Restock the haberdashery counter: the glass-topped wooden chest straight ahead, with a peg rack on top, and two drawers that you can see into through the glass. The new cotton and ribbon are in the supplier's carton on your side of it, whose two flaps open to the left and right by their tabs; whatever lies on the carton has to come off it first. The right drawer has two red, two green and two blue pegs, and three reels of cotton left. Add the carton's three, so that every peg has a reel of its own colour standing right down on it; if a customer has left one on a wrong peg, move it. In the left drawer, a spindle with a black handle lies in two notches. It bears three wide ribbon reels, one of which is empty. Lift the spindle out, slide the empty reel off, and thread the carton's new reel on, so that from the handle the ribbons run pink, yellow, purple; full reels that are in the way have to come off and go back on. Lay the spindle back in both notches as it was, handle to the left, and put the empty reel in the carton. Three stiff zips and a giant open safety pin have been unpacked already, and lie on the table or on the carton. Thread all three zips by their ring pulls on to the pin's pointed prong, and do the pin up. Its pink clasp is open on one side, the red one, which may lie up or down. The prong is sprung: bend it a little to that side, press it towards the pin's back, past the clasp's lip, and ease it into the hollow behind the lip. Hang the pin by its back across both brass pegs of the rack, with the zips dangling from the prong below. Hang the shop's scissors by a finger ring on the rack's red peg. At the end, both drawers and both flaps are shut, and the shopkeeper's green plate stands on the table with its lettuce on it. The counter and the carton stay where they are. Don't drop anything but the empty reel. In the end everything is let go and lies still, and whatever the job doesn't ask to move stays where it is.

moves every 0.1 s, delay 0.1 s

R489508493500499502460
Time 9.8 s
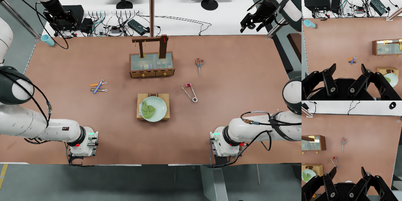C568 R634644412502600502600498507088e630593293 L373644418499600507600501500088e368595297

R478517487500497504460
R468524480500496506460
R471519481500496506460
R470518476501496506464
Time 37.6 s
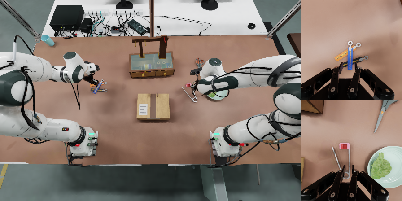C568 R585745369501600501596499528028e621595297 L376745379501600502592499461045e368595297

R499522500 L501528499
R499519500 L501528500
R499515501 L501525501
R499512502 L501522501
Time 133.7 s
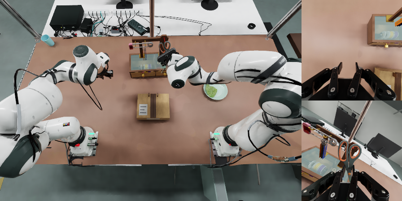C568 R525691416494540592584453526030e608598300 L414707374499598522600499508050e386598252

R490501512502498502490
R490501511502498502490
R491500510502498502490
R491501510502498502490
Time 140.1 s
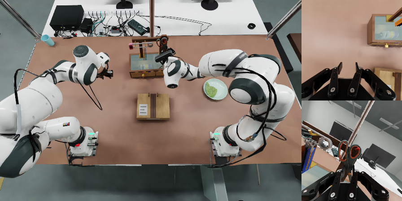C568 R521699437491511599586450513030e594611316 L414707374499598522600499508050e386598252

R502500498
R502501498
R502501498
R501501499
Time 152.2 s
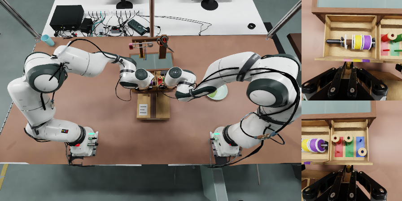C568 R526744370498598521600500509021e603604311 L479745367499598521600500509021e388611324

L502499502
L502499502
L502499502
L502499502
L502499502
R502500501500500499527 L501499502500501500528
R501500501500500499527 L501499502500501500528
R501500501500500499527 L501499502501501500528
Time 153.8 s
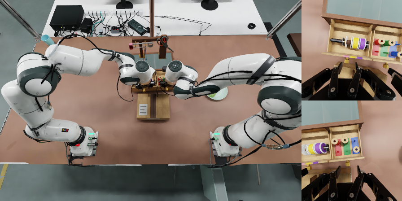C568 R528732368503599516600498495062e607599303 L482733366500599515598497521056e386607319

R482500496488527505500 L492498495489476499500
R480501496488528506500 L493498495489475498500
R478502497487528507500 L494498494489475497500
R478503497487528507500 L496498494489475496500
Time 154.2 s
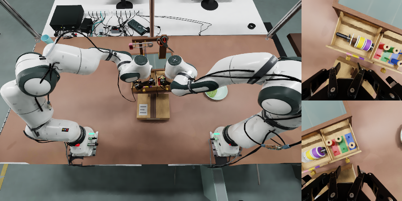C568 R528730365503600505596498471062e607599303 L482731365501600504590497543063e385607319

R477503497488528508500 L496498494489475496500
R477503498488528508500 L496498494490475495500
R477502497488528509500 L497498494491475494500
R478501497489528509500 L496499493492475493500
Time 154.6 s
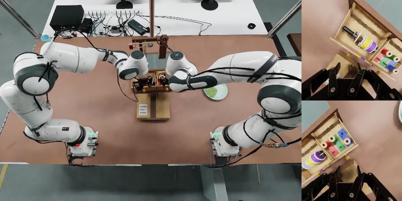C568 R526729363497600495585499447062e608599304 L482730363507600494577498563063e383607319

R478500498489528510500 L494501492492475493500
R479500498490528510500 L491501491493475493500
R480500498492528511500 L489500491494475493500
R482500498493529511500 L488499491495475493500
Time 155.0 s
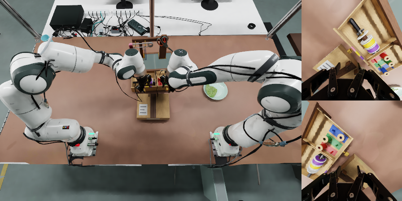C568 R522728360486598486566499425062e608599304 L485729361521597487558498582063e380606319

R484499497494529512500 L487499492496475494500
R486497496495529512500 L486499492496475494500
R489494496496529512500 L486499492497475494500
R490493496496529511500 L486499492498475494500
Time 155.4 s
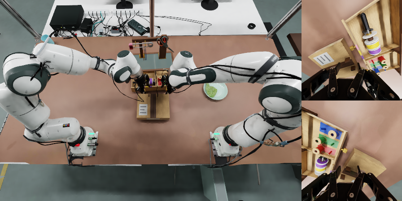C568 R518729358471595485545499411062e609599303 L486727360535593487537499593063e377604317

R492492497497529511500 L485500492498475494500
R492492497497529511500 L485501492499475494500
R492493498498529511500 L485501492499475494500
R488497496499525510500 L488505491500479496500
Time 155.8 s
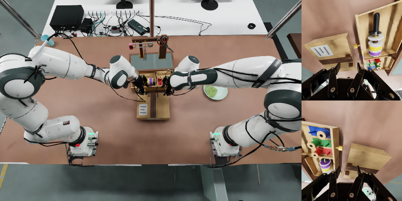C568 R515727356459591490523499403062e610597299 L487726358546589493516499599063e375602314

R484501494500521508500 L492510490500484498500
R482510496500514505500 L498518493500489500500
R481516499500508503500 L503522495500493501500
R481521503500505502500 L507524497500496501500
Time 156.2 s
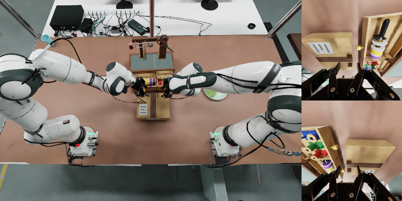C568 R513727353452588498505500400062e610597297 L486728356550587500502499600063e375602313

R483520506499504502500 L507519496
R481520507499503502500 L508517497
R479517508499503503500 L508515499
R478515508499503503500 L508514500
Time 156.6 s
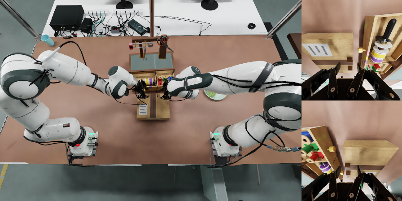C568 R512732353452588498503500400062e607598300 L487733355549587502500497600063e379603314

R478514508499503503500 L509513500
R479514508499503502500 L509513499
R481511507500503502500 L508511499
R481511507500503502500 L508511499
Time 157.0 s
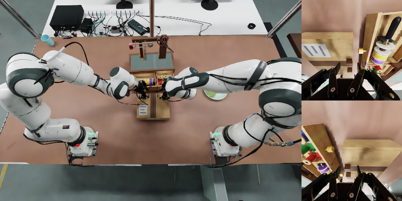C568 R510735353452588498503500400062e605600303 L489736355549587502500498600063e381605317

R481511507500502502500 L508511499
R483509507499502503500 L507510500
R484508507499502503500 L505508499
R485506508499503503500 L504506499
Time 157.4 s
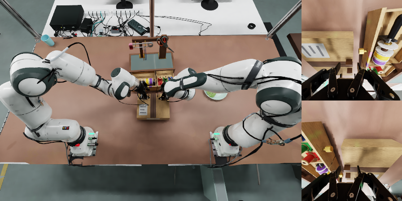C568 R509736353452588498504500400062e604601304 L490737355549587502500498600063e383606318

R486505508500503502500 L503505499
R486504508500503502500 L503505500
R487504507500503502500 L503505499
R488505505499503502500 L502505499
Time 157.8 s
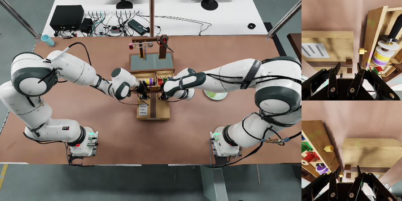C568 R508737353452587499503500400062e603601306 L490738356549587502499498600063e383606318

R492505504 L502504499
R496504503 L501502500
R499501503
R502498502
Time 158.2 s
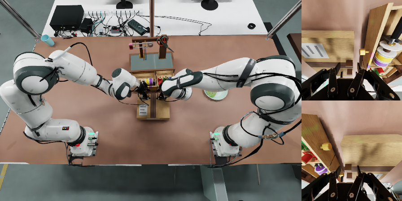C568 R505738354450587499501499400062e602603308 L491739355549587501499499600063e383607320

R502497500
R502497498
R502497497
R502497498
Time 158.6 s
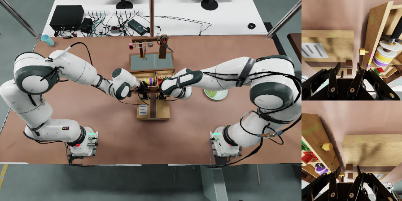C568 R504739355450587499501499400062e602604309 L491739355550587501499499600063e383607320

R503497499
R503497499
R503497499
R503498499
R503498498
R504499498
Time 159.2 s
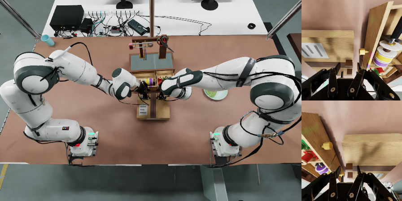C568 R504738355450587499501500400062e602603309 L491739355550587501499499600063e383607320

R503500498
R502500498
hold
hold
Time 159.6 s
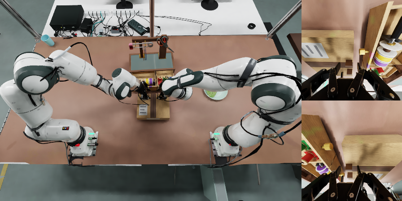C568 R505738355450587500501500400062e602603308 L491739355550587501499499600063e383607320

hold
hold
hold
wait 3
L499501498
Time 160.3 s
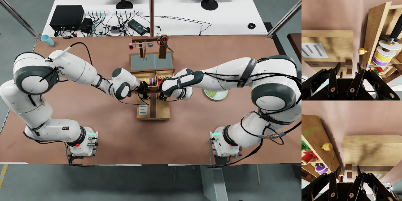C568 R505738354450587499501500400062e602603308 L491738356550587501499499600063e383607320

L499501498
L499501498
R499500500500500500460 L499501498499500500460
R499499500500500500460 L499501498499500500460
R499499500500500500460 L498501499499500500460
R499498500500500500460 L498500500500500500460
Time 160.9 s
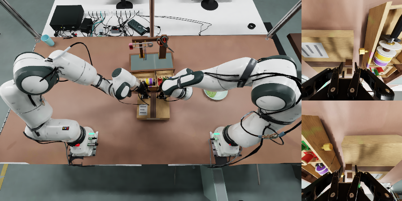C568 R505738355450587499501499400031e602603308 L491739355549587501499499600028e383607320

R499498500500500500469 L498500501500500500472
R500498500500500500475 L497500501500500500476
R500498500500500500475 L497500501500500500476
R500497500500500500475 L497499501500500500476
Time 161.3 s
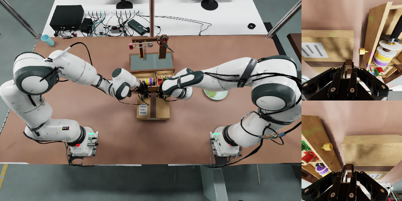C568 R505738355450587499501499400025e602603308 L491738355549587501499499600025e383607320

R500497500 L497499501
R500497500 L497499501
R504487500 L493490501
R508478500 L488480501
R515470500 L483473502
R520465500 L478469502
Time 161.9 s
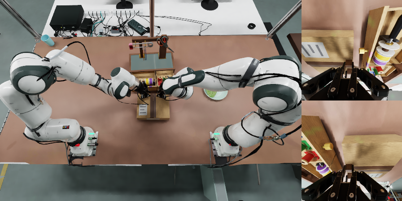C568 R506735355450586498501498400025e604601305 L489735355550586500499500600025e379605318

R526465500 L475470502
R531468500 L472472502
R535473500 L470476503
R538477500 L468479504
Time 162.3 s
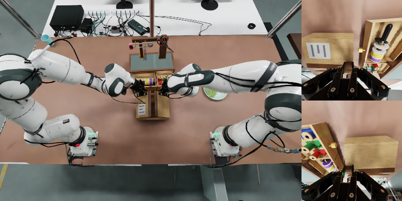C568 R511726354449586498501498400025e609597297 L483727355550587500499501600025e372601312

R540483501502499502490 L466484505502500497490
R542486501502499506490 L466487506502500493490
R542491500502499510490 L466490506502500488490
R542494501503499512490 L465493506501500484490
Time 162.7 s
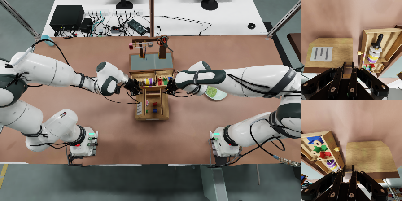C568 R520721354446584498500497400025e615594289 L474723354550586501499500600025e363598305

R542498501503499513490 L462498506500500481490
R542501502503499513490 L459502506500500480490
R541506503503499513490 L458508507500500480490
R540509504503500513490 L458514507500500481490
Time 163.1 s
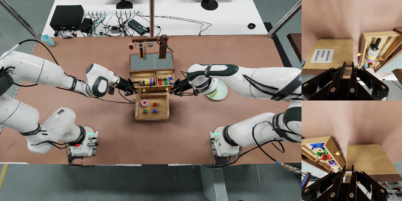C568 R532722353433574497501497400025e620593285 L464721354564577500499500600025e343606311

R537512505503500513490 L461520507501499482490
R534514506504501512490 L465523506501499484490
R529513508504501510490 L473523505501498488490
R523515508503501508490 L484518503501499489490
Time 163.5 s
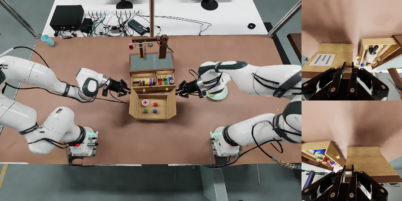C568 R540724353423564497502497400025e621593286 L452728355574567500499501600025e323618316

R519516509503501506490 L494509503502500489490
R517517510502501504490 L499504505503500490490
R517518510502501503490 L500501505503500490490
R517519510502501502490 L501501505503499490490
